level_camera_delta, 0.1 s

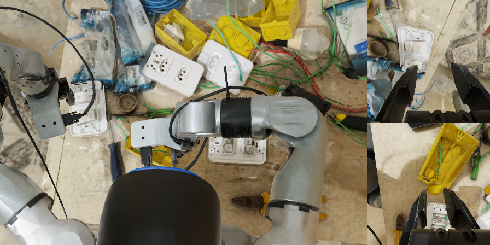R -18 801 198, -18 98 -3, -5 2 100, 24. L -255 790 282, 0 100 -1, -96 0 -28, 50. Camera 883, 0 95 30, 100 0 0

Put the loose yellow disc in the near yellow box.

R488501506502484500489 L500500500500500500499
